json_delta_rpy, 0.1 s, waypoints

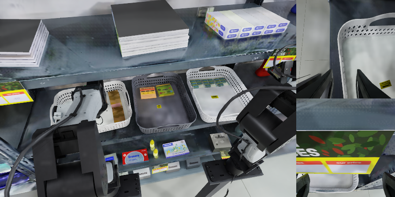R 192 -393 315, 85 0 -53, 0 -100 1, 98. L 212 340 113, 15 62 -77, 98 -1 18, 35. Camera -176 124 662, 66 -10 -74, -16 -99 0

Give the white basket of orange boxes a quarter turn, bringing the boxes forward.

{"right": {"position": {"x": 0.0, "y": 0.0, "z": 0.2}}, "left": {"position": {"x": -2.4, "y": 10.5, "z": -4.0}, "rotation": {"roll": 2.0, "pitch": -0.4, "yaw": 6.5}}}
